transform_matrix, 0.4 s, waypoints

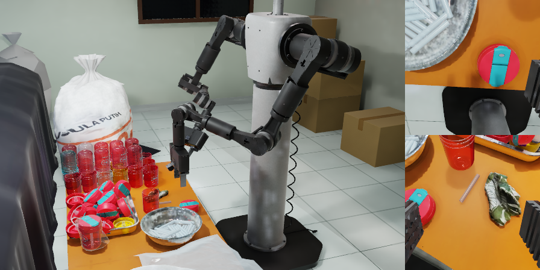R 397 -120 196, 65 31 -70, 41 -91 -2, 62. L 469 91 186, -1 -1 -100, -1 -100 1, 80. Camera 954 1676 987, -33 -88 -34, -94 35 0
right matrix: 0.643 0.412 0.646 0.397 0.275 -0.911 0.308 -0.120 0.715 -0.021 -0.699 0.196; gripper: 0.062
left matrix: 1.000 -0.006 -0.010 0.469 -0.006 -1.000 -0.008 0.091 -0.010 0.008 -1.000 0.186; gripper: 0.080

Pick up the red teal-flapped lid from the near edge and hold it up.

right matrix: 0.617 0.429 0.660 0.397 0.287 -0.903 0.319 -0.108 0.733 -0.008 -0.680 0.193; gripper: 0.060
left matrix: 1.000 -0.008 -0.001 0.472 -0.008 -1.000 0.000 0.094 -0.001 0.000 -1.000 0.187
